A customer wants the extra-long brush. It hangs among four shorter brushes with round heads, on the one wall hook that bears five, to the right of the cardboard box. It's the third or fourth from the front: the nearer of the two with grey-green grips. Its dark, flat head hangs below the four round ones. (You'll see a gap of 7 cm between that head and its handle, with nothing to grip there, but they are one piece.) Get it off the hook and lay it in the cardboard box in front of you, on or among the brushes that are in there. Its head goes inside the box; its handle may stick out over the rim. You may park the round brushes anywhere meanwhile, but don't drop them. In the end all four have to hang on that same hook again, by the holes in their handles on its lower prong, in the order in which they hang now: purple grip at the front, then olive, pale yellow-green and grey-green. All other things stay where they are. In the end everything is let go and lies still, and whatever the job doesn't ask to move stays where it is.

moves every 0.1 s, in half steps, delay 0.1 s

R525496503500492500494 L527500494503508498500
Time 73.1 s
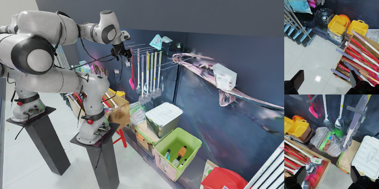C530 R466569494515587546595501468088e402523357 L294572551517589542596495471088e262523405

R551492505497486499494 L555502489505516497500
R576486508497478499485 L583502482508524495490
R594480516497474499489 L603500479511530491490
R601476520496472498492 L610498475511532488492
R582480523496476498500 L585498476510526489500
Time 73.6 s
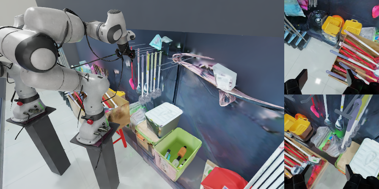C530 R476568493509587548597502478071e407519359 L306573549523588542591495460078e257523406

R582480523496476498488 L584496475512526490493
R586480523495474496488 L588496474512528490493
R597478521495472496492 L599496472514530489494
R584480515493476497500 L584498475511526491500
R585480514493476497489 L586498475510526489493
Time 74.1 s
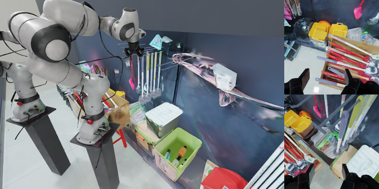C530 R491566496503588548600501491059e418512366 L321573546533584542584494445071e250524409

R587480513492474498489 L589496476511528488493
R594478513492470498489 L598498475511530488495
R579480511493474500500 L583500477509526492500
R575480513500476500492 L586502478509526492494
R569480515506478501492 L591500479509526492494
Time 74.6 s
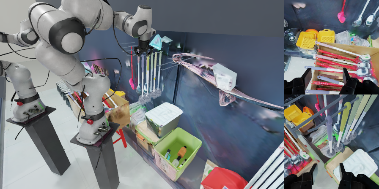C530 R505564497498589546600499505045e428506374 L336573542544580541574494433064e243522415

R571480514511476502495 L601500480508530490493
R557482511509480503500 L586502482506524491500
R544486510515484505500 L588504481506524491494
R533486510520486506500 L591502482506524491494
R526488512528488506500 L599502479508526490495
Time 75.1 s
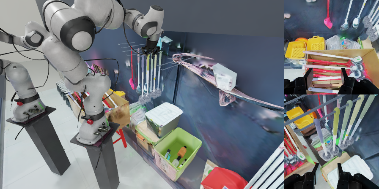C530 R515563498492585552599500514039e436505377 L351573538553576538562495422051e240517424

R524488511524490504500 L585502484506522491500
R519488511528492503500 L586502482506520491496
R513486513531494504500 L590498485506520491495e524454570
R511486514537494505500 L599496484507520488495
R505488511531494504500 L585494488505518492500
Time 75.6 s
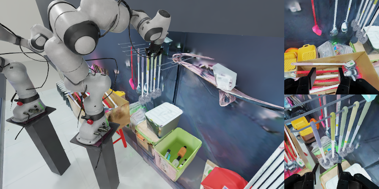C530 R520564499488577563599501517039e440507375 L366574534562571534552496415047e241511435

R502492511534494504500 L590496488505516492500
R500490512537494505500 L595494489506516491500
R500492512539496506500 L604492488507516488500
R499492510534496504500 L589496490505514492500
R499490510534496504500 L590498492505512492494
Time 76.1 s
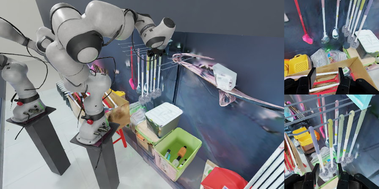C530 R522564499486567573598501518039e443512370 L380574530568567532544498410047e246505446

R500488512537496505500 L593496493505510490494
R503488512539496506500 L603494490507510488495
R500490512535496503500 L588496493503510491500
R497490509527496502500 L591498494505508492500
R494486509519496500500 L594496494505506490500
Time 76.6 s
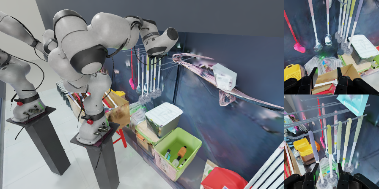C530 R523565499483553583598502519039e448518363 L396575526573561529537499407041e257499460

R494486509513496499500 L603494490507506488500
R497486509511498498500 L588496493506504491500
R499490510509498499500 L591496494506502491500
R498492508507498500500 L595494496507500488500
R500496504 L604492492506500487500
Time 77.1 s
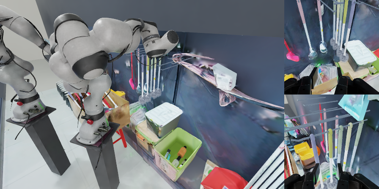C530 R523563500482549585598501520039e449521361 L411575523578556529534501406041e270496469

L590494492504498488500
L594494491504498488500
L599492491506496487500
L607492488505496485500
L592492491504496488500
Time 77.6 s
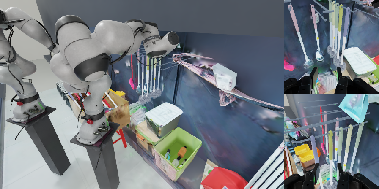C530 R523563500481548586598500521039e450522360 L425575520581550530534501406041e284496472

L596494490504496488500
L599492491505496485500
L607490488506496484500
L592492491506496487500
L598494489506496487500
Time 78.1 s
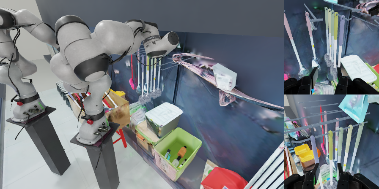C530 R523563500481548586598500521039e450522360 L441575517584543533536501407041e302499467

L603492486505496485500
L611492483504496483500
L596492483503496486500
L599498491503496486500
L602500499503496486500
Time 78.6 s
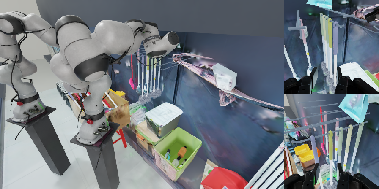C530 R523563500481548586598500521039e450522360 L456576514586537535537502407041e317505462

L609502503502496484500
L588502507501496487500
L590508518500494488500
L591512527499496491500
L593514530499496491500
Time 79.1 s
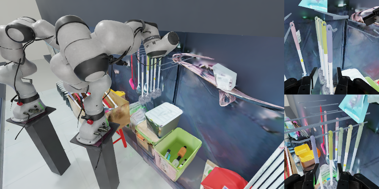C530 R523563500481548586598500521039e450522360 L470578514587533536538502407041e330513459

L578512526497496492500
L573514524497498495500
L565512520
L560510519
L554508517
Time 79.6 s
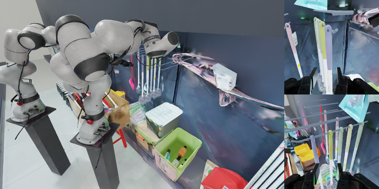C530 R523563501481548586598500521039e450522360 L480581518588530538539502408041e338521459

L547506515
L541506512
L537504509
L535504506
L533504507
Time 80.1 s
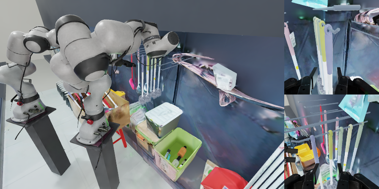C530 R523563501482548586598500521039e450522360 L485583521588529538539502408041e342525461

L532506505
L527504504
L521502503
L517500501
L516500499
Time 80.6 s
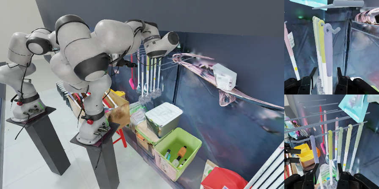C530 R523563500482548586598500521039e450522360 L488584521588529538539502408041e344528462

L512498500
L507498500
hold
hold
hold
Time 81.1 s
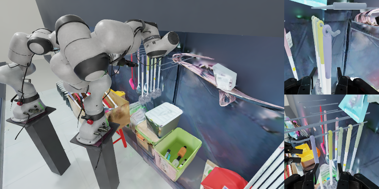C530 R523563501482548586598500521039e450522360 L490583522588530537539500408041e344528463

hold
hold
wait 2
L524506511503500493500
L548514523506500487500
L572520534506500487500
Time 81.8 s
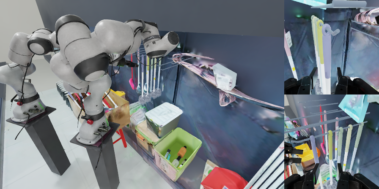C530 R523563501482548586598500521039e450522360 L491584522588530537539500408041e345530463

L585526540505500490500
L580522536503500491500
L573516529503500493500
L553504516501500494500
L535498506
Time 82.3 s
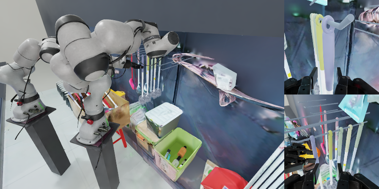C530 R523563501482548586598500521039e450522360 L502589529589526538539501408041e353542468

L522494500
L512494500
L507496500501500497460
L506498501499500498460
L503500501499500498462
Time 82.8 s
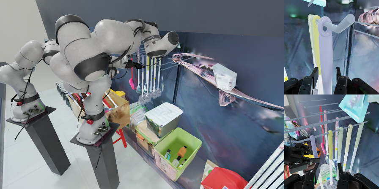C530 R523563501482548586598500521039e450522360 L505588529589525538539500408033e354546469

L503500501499500498473
L500500500500500500482
L500500500500500500488
L499500498500498500488
L499500498500498500488
hold
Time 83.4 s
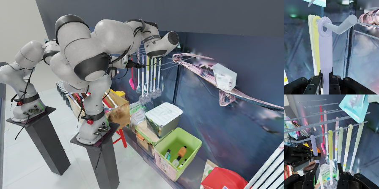C530 R523563501481548586598500521039e450522360 L505588529589524538539499408012e355546469

hold
hold
hold
L498492501
L497484502
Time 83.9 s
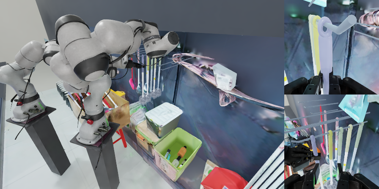C530 R523563500481548586598500521039e450522360 L505588528589524538539499408012e354546468

L477486486500500504490
L456486469498500508490
L439486456498500511490
L426484448496500512490
L425480446497502509490
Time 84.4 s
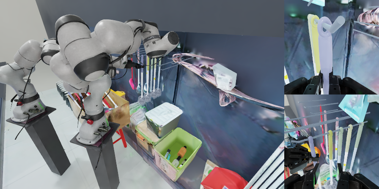C530 R523563500481548586598500521039e450522360 L502588526588527538540500408012e353542466

L429476448497502507490
L433474451
L434472452
L433476451
L430480450
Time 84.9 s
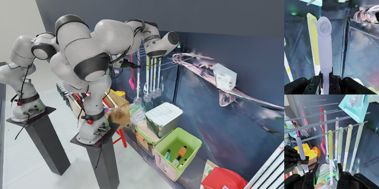C530 R523563500481548586598500521039e450522360 L495586519588530538540500408012e348533460

L430482447
L429480446
L438456440500506500490
L447430439500510500490e434424483
L456430457500510500490
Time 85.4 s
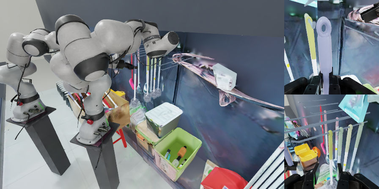C530 R523563500481548586598500521039e450522360 L489584509588530536538500407012e343527456

L459418469500512500490
L462414474499516503490
L465406475498518504490
L465420479495516503490
L458418482495516503490
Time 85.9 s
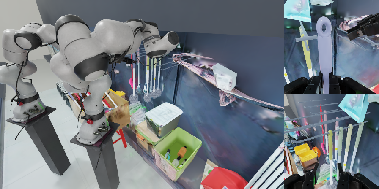C530 R523563500481548586598500521039e450522360 L487568505591528531531502405012e335518457

L449416483494516502490
L444410484492516503490
L447426484492514503490
L432434498493510504490
L418444510495506503490
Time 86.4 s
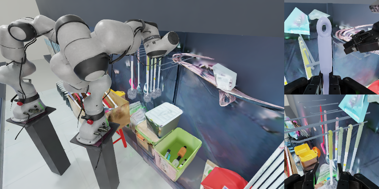C530 R523563500481548586598500521039e450522360 L483554505593529524525502403012e326510464

L406450520495504503490
L418462513495504503490
L412474519494500502490
L408484524494498502490
L401492531494496502490
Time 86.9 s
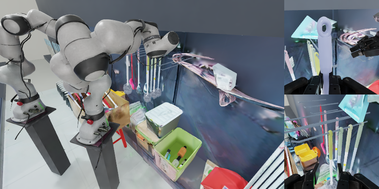C530 R523563500481548586598500521039e450522360 L472547513592529526526501404012e316504468

L413494528
L407490534498496501490
L404486536500494500490
L400484541500494500490
L411484529
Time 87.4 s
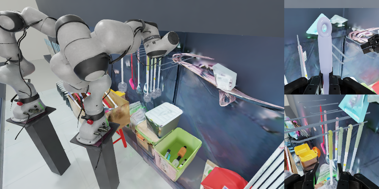C530 R523563500481548586598500521039e450522360 L460547523590531531532501405012e307501469

L410484527499496498490
L408484531501496497490
L402484537501494497490
L414484529500494496490
R497508514 L411484531500494496490
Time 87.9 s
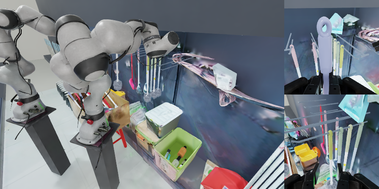C530 R523563500481548586598500521039e450522360 L449547532588532535537501407012e299498471

R494516528 L410482534500494496490
R491524541 L405482540501492494490
R492524543 L416480533501494494490
R493532555 L415482534501494494490
R493540564 L413482535501494494490
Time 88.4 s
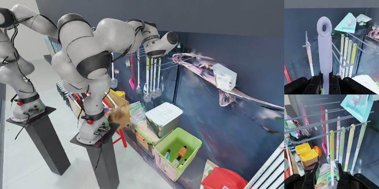C530 R521565504480549585597501522039e452521362 L437546542586532541543500410012e291497472

R492546572 L408482542501492494490
R493540564 L420482530501492494490
R492542565503502498495 L419482533501492494490
R495542565503502498495 L417482534502490496490
R492546569 L413484539502490496490
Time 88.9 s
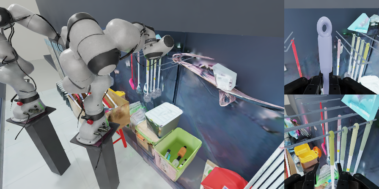C530 R519571516480550585598502522034e459520368 L424545553582532547550500413012e284496473

R493540559 L426484529502492496490
R492542562504502495500 L424484530502492496490
R493544564504502495500 L422484534501490494490
R493548566504502495500 L419486540502488496490
R493544559504500495500 L428486532502490496490e462498482
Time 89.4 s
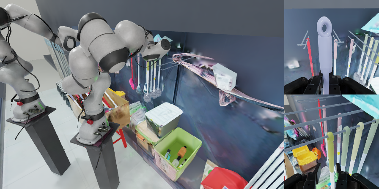C530 R517576525480549585598503521034e465520374 L414545563578532553556500417012e280496472

R497532540504500495500 L435484525502492496490
R505520523504502495500 L444484517502494496490
R509510511504502495500 L452484510501494494490
R512508507504502495500 L457486504501496494490
R509508506504502495500 L463486498501498494490
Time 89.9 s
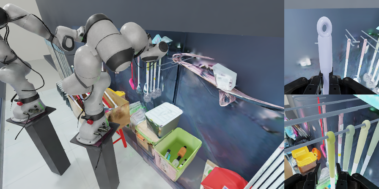C530 R515580531480549585598502521034e469520378 L403545573573532560563501422012e278496471

R509510506504502495500 L468486495501498494490
R506510506 L471484492501498494490
R500508507 L471484492501500494490
R496504505 L473484491501500494490
R495500503 L471484492501500494490
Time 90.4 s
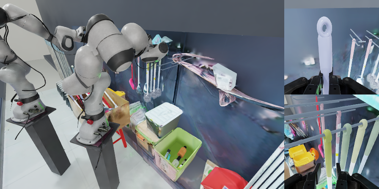C530 R517581531482549585598500520034e470520378 L400545576572532561565501424012e278496471

R496498500 L475484490501500494490
L478486488
L480486484
L484486482
L484486482501502494490
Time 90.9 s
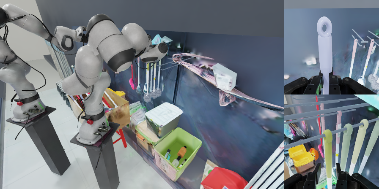C530 R516581532482549585598500521034e470521378 L399545577571532562566501424012e277496471

L484484482501502494490
L485486484
L489488486
L495494492
L500498496
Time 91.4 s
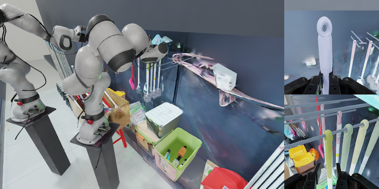C530 R516581532482548586598500521034e471521378 L397543575572531562565500424012e274496470

L504500500
L507502503
L507502503
L505502504
L505502504
L503502505
L503502505
R495514525 L503502505
R490528547 L503500505
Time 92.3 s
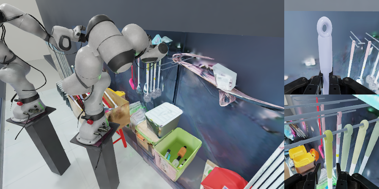C530 R516581532482548586598500521034e472521379 L396543574573530562565500424012e273496470

R486536564 L503498505
R486540571 L503498505
R494528554 L502496503
R506514534 L502496503
R515502516 L502496503
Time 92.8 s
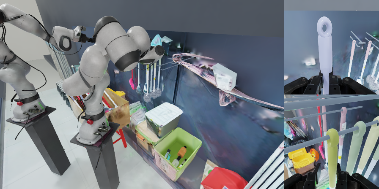C530 R511586541482549585598500521034e476522384 L397543574573530562565500424012e274496470

R520498509
R520498509501500502465
R517500508501500502465
R513500509501500502469
R504500509500498500479
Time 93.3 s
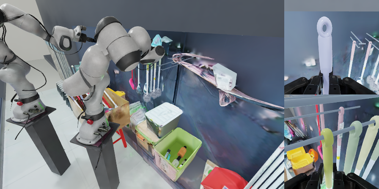C530 R514586541483548586598500520019e477522385 L397543575573530562565500424012e274496470

R499500506498498501483
R497500502498498501483
R497500499498498501483
R497500499
hold
